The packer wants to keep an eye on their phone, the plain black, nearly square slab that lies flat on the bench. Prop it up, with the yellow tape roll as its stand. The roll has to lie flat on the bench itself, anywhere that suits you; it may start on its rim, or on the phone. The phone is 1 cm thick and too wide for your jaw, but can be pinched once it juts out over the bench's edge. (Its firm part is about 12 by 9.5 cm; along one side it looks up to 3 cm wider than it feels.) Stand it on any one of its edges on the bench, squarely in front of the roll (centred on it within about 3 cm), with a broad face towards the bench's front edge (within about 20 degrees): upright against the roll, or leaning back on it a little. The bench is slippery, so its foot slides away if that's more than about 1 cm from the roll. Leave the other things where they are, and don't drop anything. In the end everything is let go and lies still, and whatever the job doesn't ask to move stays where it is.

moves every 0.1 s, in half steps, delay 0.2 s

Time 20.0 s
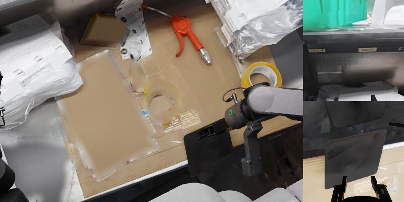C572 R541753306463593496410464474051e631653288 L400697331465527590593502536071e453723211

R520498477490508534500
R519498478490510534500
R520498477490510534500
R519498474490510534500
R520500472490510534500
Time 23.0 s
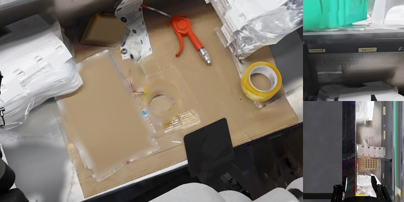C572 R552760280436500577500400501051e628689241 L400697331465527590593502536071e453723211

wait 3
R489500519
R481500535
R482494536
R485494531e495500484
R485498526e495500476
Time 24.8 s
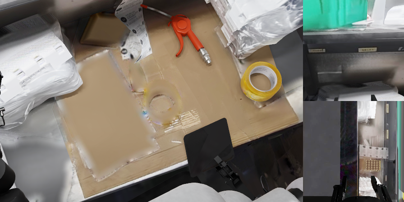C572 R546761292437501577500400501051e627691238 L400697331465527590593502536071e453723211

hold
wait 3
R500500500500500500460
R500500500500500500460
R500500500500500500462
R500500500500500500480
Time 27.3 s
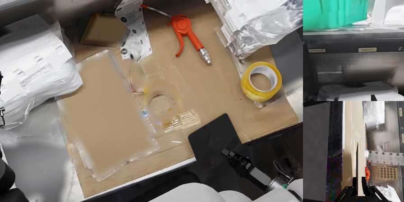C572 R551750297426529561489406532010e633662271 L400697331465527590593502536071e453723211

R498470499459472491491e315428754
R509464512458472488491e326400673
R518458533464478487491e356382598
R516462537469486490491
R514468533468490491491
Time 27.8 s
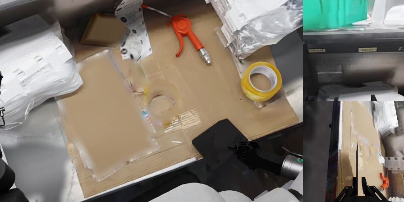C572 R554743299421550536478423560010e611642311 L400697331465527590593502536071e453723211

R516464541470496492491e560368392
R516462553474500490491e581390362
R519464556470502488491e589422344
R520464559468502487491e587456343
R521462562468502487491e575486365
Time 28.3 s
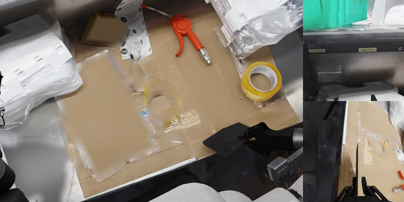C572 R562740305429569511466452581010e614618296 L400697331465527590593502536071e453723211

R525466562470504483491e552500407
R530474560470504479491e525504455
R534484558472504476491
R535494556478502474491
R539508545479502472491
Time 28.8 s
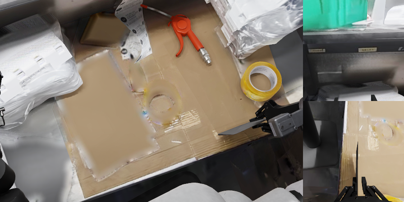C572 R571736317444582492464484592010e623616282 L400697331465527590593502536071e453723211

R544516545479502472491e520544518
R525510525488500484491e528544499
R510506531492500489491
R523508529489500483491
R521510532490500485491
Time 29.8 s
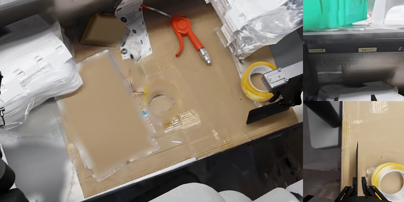C572 R585742328470592475465514593010e627629288 L400697331465527590593502536071e453723211

R507506508500500496491
R508506507
R505504507499500497491
R508504507500500496491
R503502504
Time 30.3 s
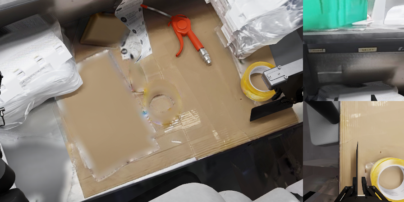C572 R587743329473593474465516592010e628631288 L400697331465527590593502536071e453723211

hold
hold
hold
R497498505
R496498511
R495498513
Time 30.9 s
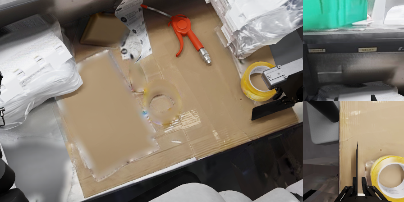C572 R588744330474593474465516592010e628632289 L400697331465527590593502536071e453723211

R495500513
R495500513
R495500513
R495500513
R494500515
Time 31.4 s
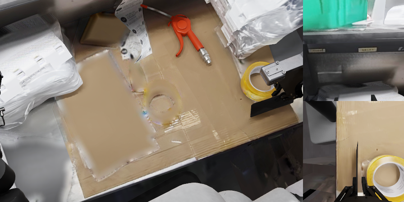C572 R587744333474593474465516592010e628634290 L400697331465527590593502536071e453723211

R493500512
R493500512
R495502513
R495502513
R495504509
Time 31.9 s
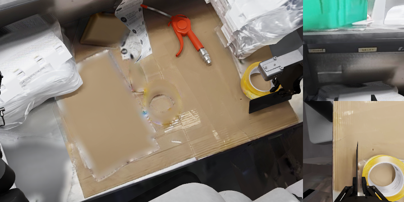C572 R586744336474593474465516592010e628637291 L400697331465527590593502536071e453723211

R497504505
R496506503e492496510
R499506502e492494510
R503506499
R502504501
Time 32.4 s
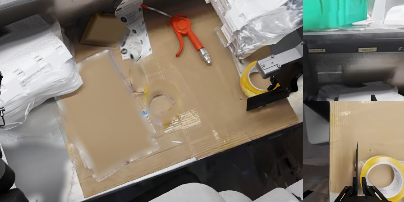C572 R585745337474593474465516592010e628639292 L400697331465527590593502536071e453723211

R500500500
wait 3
R500500500500500500530
R500500500500500500530
R500500500500500500524
R500500500500500500507
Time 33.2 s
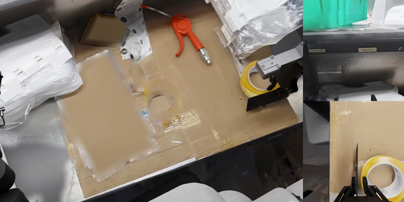C572 R585745337474593474465516592032e628638292 L400697331465527590593502536071e453723211

hold
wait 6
R506478506
R510454510
R515440518
R515440518
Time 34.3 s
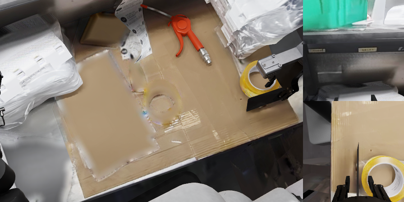C572 R586741337474593474465516592038e628636291 L400697331465527590593502536071e453723211

R515440518
R513440518
R507462516e490474497
R502486508e492484502
R503500502
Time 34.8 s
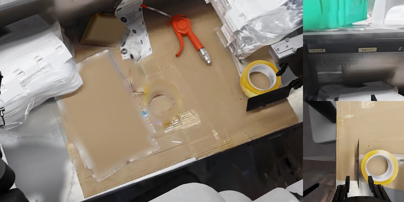C572 R588728340473593474465516592038e627629290 L400697331465527590593502536071e453723211

hold
hold
hold
hold
hold
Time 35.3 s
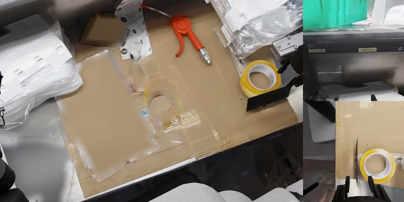C572 R589728340474593474465516592038e626628290 L400697331465527590593502536071e453723211

hold
hold
hold
hold
hold
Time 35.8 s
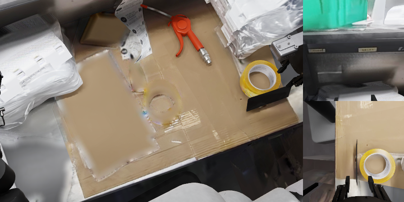C572 R589728341474593474465516592038e626628290 L400697331465527590593502536071e453723211

hold
hold
hold
hold
hold
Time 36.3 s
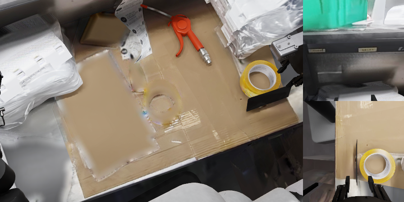C572 R589728341474593474465516592038e626628290 L400697331465527590593502536071e453723211

done
